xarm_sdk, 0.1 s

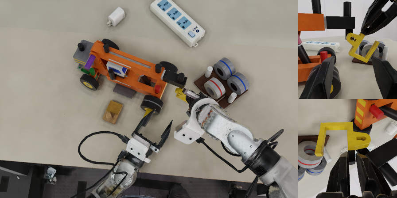R 359 -67 116, 60 31 -74, 16 85 50, 9. L 296 -3 83, 89 -41 17, -42 -91 -1, 48. Camera 60 -6 935, 32 5 -95, 15 -99 0
right.set_servo_cartesian([358.8, -67.0, 116.4, 145.9, 27.5, 151.7])
right.set_gripper_position(92)
left.set_servo_cartesian([295.6, -3.1, 82.8, -2.5, -79.9, 157.7])
left.set_gripper_position(494)

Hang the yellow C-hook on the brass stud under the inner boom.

right.set_servo_cartesian([362.9, -67.9, 116.4, 146.2, 27.0, 150.4])
right.set_gripper_position(0)
left.set_gripper_position(499)
